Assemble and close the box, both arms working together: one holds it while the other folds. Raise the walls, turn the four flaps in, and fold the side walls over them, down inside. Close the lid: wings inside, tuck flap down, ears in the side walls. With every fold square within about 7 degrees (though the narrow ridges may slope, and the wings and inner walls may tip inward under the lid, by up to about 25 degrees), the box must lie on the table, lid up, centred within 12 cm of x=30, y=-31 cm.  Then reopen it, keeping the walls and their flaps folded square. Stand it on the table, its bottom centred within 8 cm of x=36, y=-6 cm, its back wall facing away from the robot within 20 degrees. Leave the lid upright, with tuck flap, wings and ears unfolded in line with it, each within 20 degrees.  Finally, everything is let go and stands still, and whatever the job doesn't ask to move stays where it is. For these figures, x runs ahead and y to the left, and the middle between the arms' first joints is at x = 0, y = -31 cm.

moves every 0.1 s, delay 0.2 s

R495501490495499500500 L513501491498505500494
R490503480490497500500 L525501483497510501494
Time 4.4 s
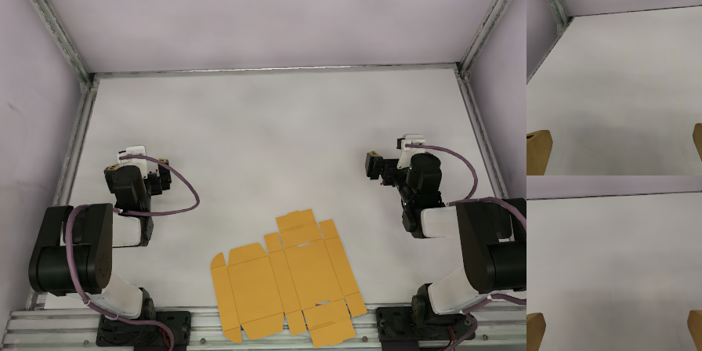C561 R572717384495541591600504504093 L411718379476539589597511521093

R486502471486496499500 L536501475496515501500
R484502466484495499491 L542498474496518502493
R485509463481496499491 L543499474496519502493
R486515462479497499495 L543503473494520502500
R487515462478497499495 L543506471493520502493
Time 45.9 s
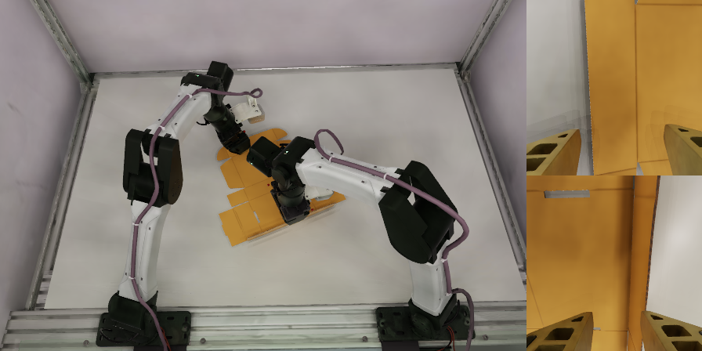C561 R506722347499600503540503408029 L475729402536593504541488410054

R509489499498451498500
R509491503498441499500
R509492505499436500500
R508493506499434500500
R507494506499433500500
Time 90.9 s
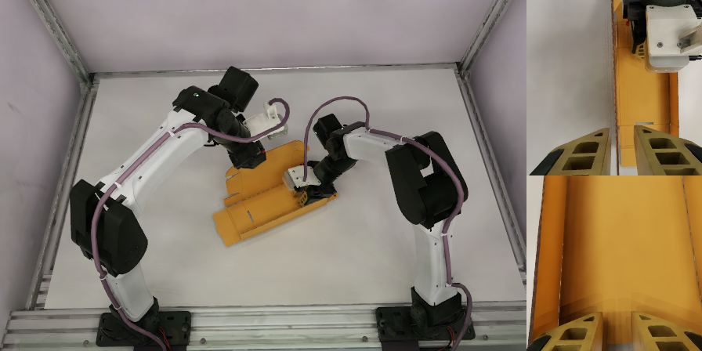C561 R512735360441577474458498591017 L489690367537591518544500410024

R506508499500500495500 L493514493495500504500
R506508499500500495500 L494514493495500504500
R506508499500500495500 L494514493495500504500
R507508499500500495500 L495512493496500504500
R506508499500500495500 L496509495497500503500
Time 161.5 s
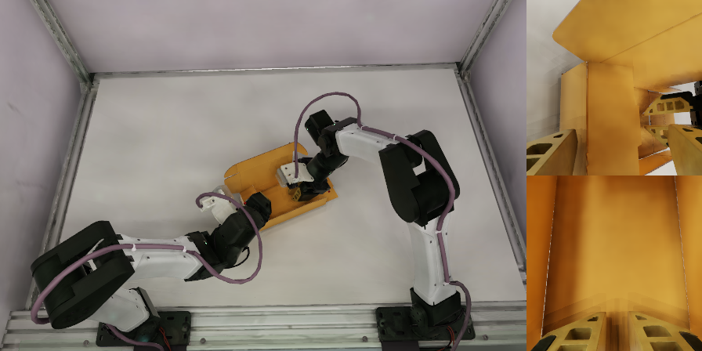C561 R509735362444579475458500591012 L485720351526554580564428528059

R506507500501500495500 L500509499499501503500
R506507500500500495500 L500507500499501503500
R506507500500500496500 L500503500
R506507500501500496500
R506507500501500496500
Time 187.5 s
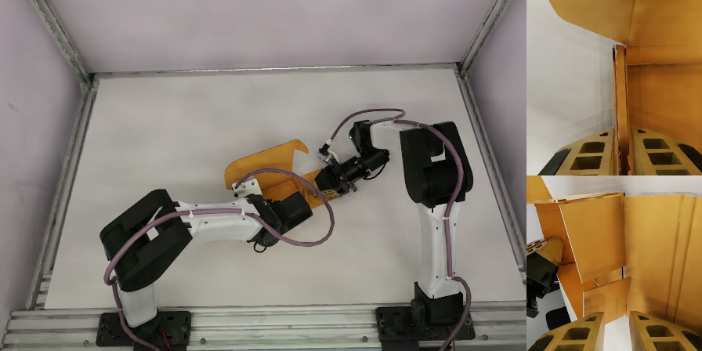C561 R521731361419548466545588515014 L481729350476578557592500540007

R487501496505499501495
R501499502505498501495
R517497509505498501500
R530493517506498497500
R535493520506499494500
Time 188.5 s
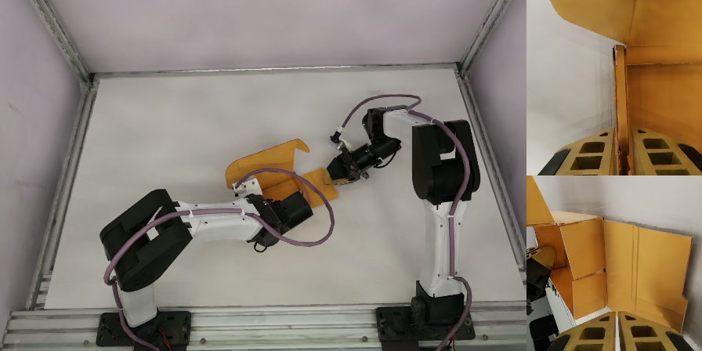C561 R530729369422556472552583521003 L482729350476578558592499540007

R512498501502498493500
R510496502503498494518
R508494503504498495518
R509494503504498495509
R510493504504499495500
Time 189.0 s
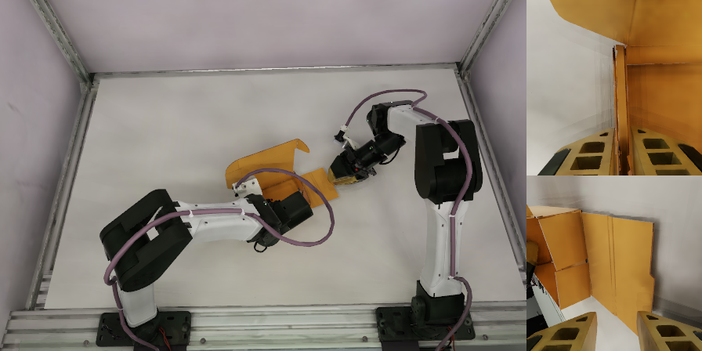C561 R535730370428563471559578522029 L482729350476578558592499540007

R510491504505499495500
R508491503505499496500
R505490503504499497500
R503489502504499499500
R501488503504499499500
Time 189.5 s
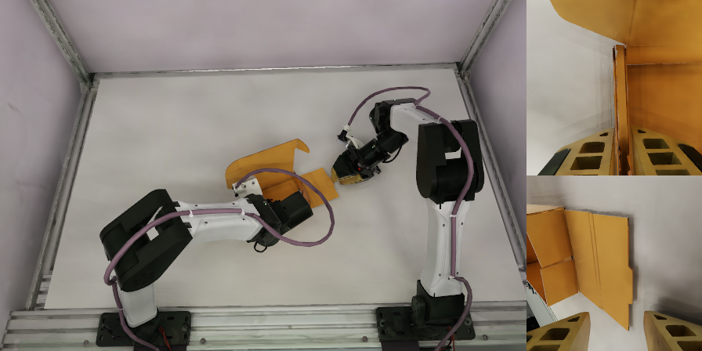C561 R538731371432568471564574523034 L482729350476578558592499540007

R501489502504499500500
R501488502504499500500
R500489502504499500500
R500489502504499500500
R500489502504500500500
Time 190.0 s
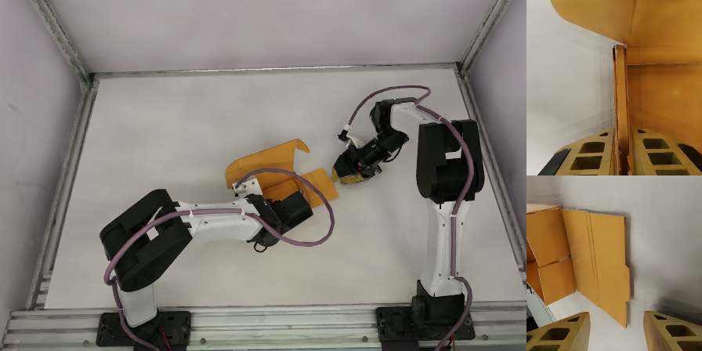C561 R538731371433568471564573523034 L482729350476578558592499540007

R500490502504500501500
R500494501
hold
R500504499
R499504499
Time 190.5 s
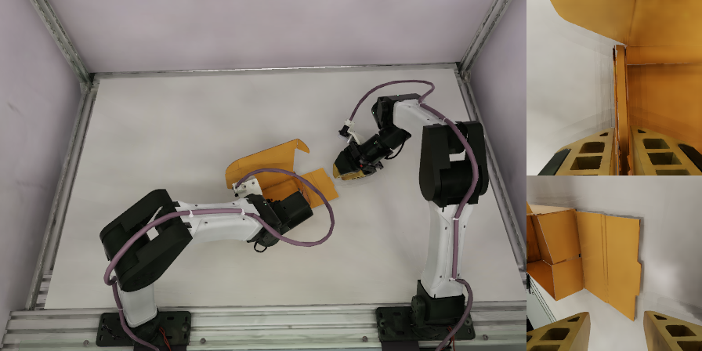C561 R539727372433570474564572527034 L482729350476578558592499540007

R499504499
R499504499
R499504499
R500504499
R500504499
R499503499
R499503500
R499502500
R499502501
R499502501
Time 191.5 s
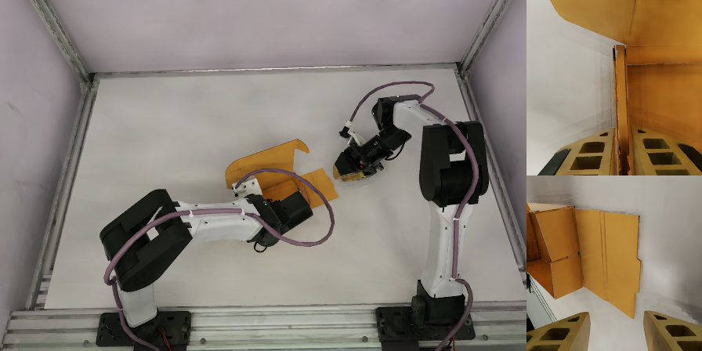C561 R539728371433569473564572526034 L482729350476578558592499540007

R499502501
R499501501
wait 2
R498505500 L499500500501500498500
R497509500 L499500500502500495500
R497512499 L498500499503500493500
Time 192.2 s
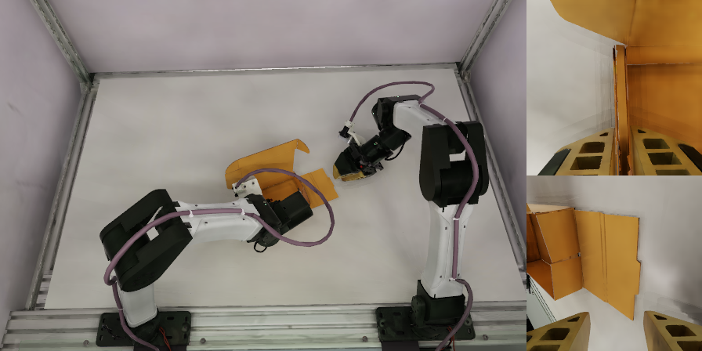C561 R539728372433569474564572527034 L482729350476578558592499540007

R497513499 L501497501505500490500
R495512498 L502496501504500491500
R494510498 L503496502503500493500
R492507497 L504496502501500494500
R490505497 L504496502501500495500
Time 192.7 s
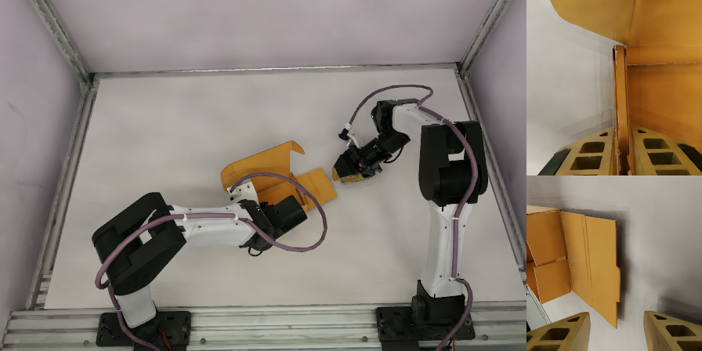C561 R538731372433569474564572527034 L480730349479577560592494540007

R489504496 L503496502501500495500
R487502496 L503496502501500495500
R487501496 L503496502501500496500
R487499496 L504496502501500497500
R488499496 L503497502
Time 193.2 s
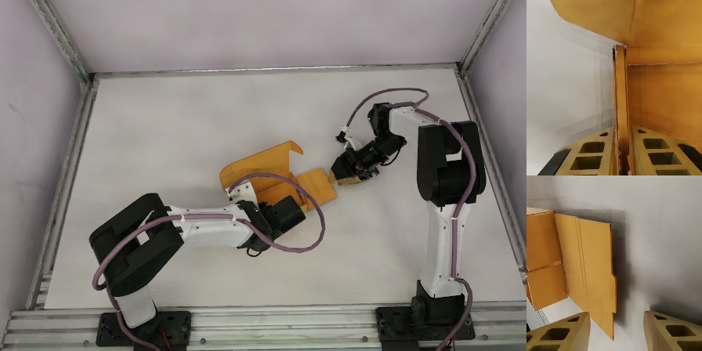C561 R537732371432569474564572526034 L480730349480578560592493540007

R490500496500499499505 L502498502
R492500497501498498505 L501498502
R494500497501498498500 L501498501
R495501497502497498500
R495501497502497498500
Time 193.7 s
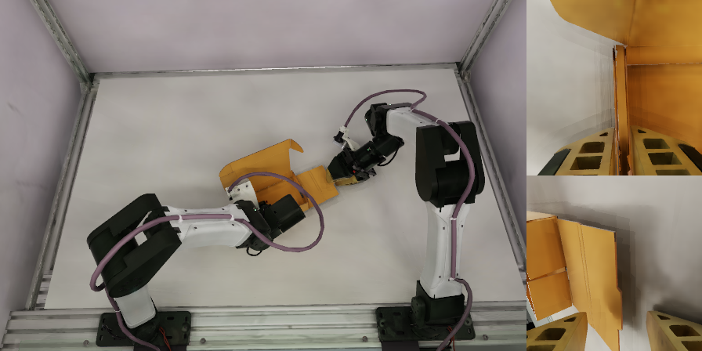C561 R535732371431567474563574523037 L481730350482578560591490540007

R495501497502497498500
R495501497501498498500
R497501498501498498500
R498501498501498498500
R500502498501499497500
R500501499
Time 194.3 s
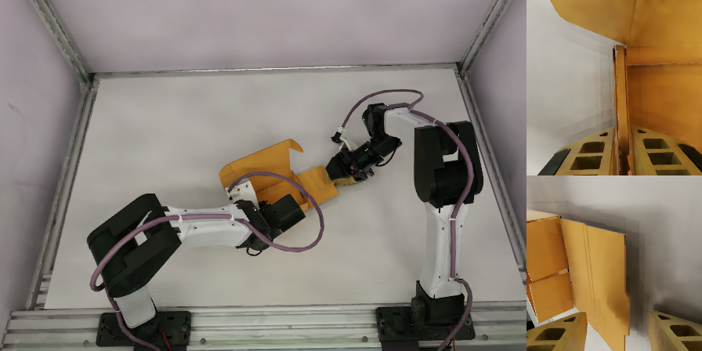C561 R533732370431567474563574524038 L481730350482578560591490540007

R500501499
L501499501
R502501500 L501499501
R502501500 L501499501
R502501500
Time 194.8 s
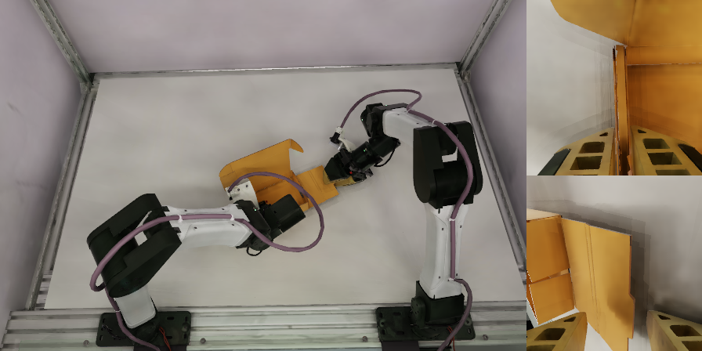C561 R533732370432568473563573525038 L481730350482578560591490540007

R502501500
R502501500
R502501500
R502501500
R500499499
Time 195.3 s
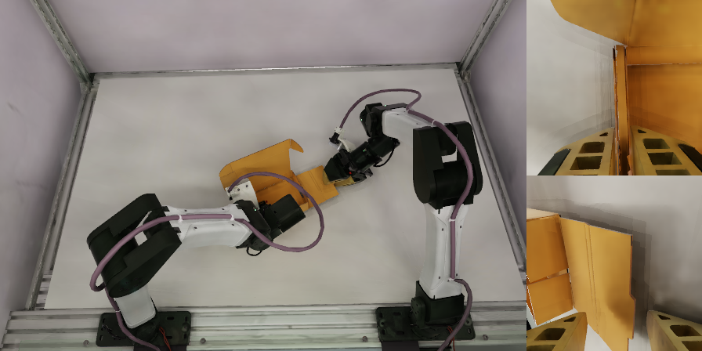C561 R533732370433569473564572526038 L481730350482578560591490540007

R498498499
R497496498 L500499501499500502500
R495495497 L501499501499500503500
R493494496500500498500 L501500501498500505500
R491493496501500496500 L497505498497500508500
R488492497503500492500 L493508497496500510500
R487491498505501490500 L492512496495500512500
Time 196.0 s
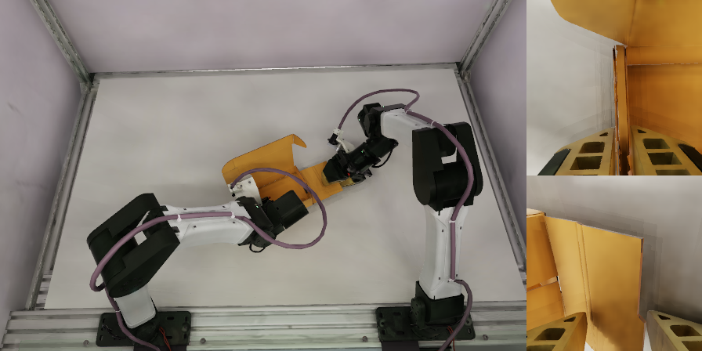C561 R532732369435571474566570527038 L483727351484577561591487540007

R487491499507501488500 L490515496495499512500
R488490501507502487500 L490515495496499510500
R489489504507503489506 L489515495496499509500
R490488505507503491506 L489514495497499508500
R490488504506503494510 L490514495497499507500
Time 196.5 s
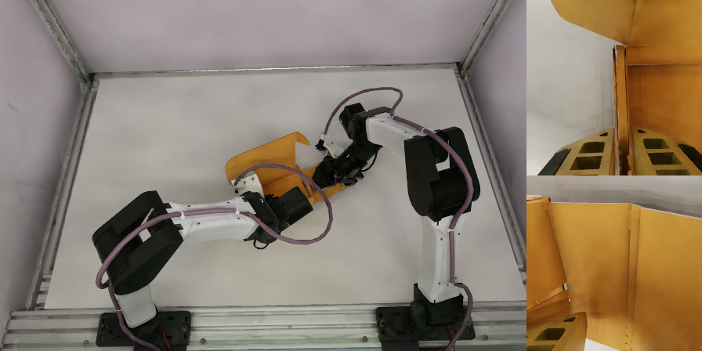C561 R528733365447581475575558531038 L484726352481578560591492540007

R489487504504503497507 L492512496497499506500
R491487505503503500500 L494508497498500504500
R491487505503503502507 L497504498
R490485505503502504507 L498501499
R489485504503502505500
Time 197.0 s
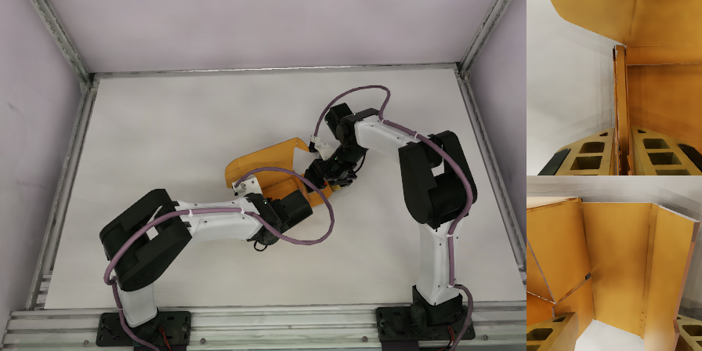C561 R524732364457588479582548533051 L482729351476578558592499540007

R488484503502501507506
R487483502501501509506
R488483503500501509500
R488484503500501508500
R489484503501501508500
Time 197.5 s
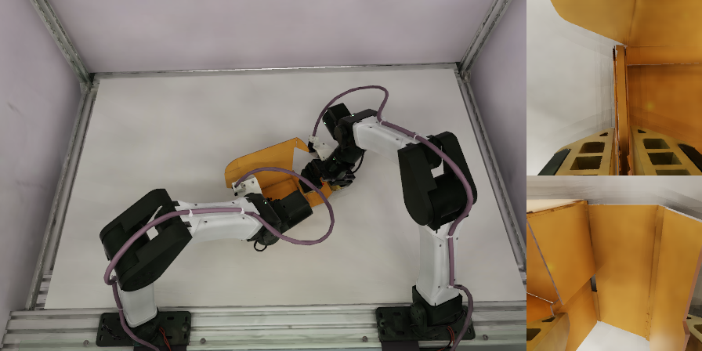C561 R523732364457588480582548532061 L481729351476578558592499540007

R489484503501501508500
R489484503501501508500
R489484503501501508500
R491485503501500507500
R493489503501500505500
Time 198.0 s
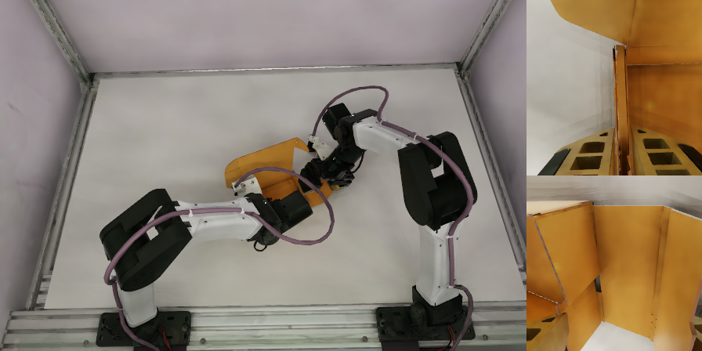C561 R523732364456587480581549532061 L481729351476578558592499540007

R495493503501500503500
R497495504
R498496504
R499497504
R500499502
